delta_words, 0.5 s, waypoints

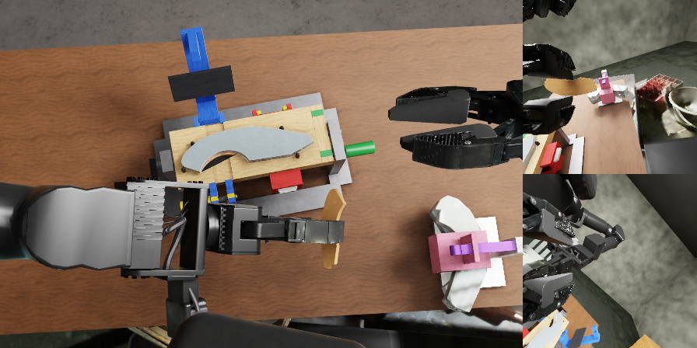R 143 629 176, -100 0 -6, -4 71 70, 48. L 77 803 93, 84 54 5, -54 82 17, 28. Camera 1266, 0 98 20, 100 0 0

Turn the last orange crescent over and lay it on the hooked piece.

R left 1 tipaway 0 open 1 L right 8 up 91 away 50 tipaway 19 cw 5 tipright 29 close 8
